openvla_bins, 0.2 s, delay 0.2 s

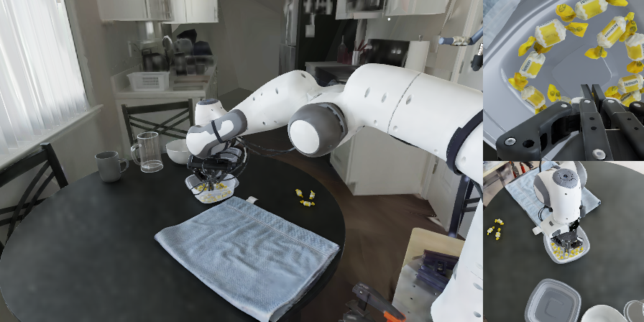R -114 100 1139, -2 84 54, -100 -6 6, 7. Camera 562, -2 -92 -40

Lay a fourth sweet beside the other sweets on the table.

131 114 118 128 128 128 0
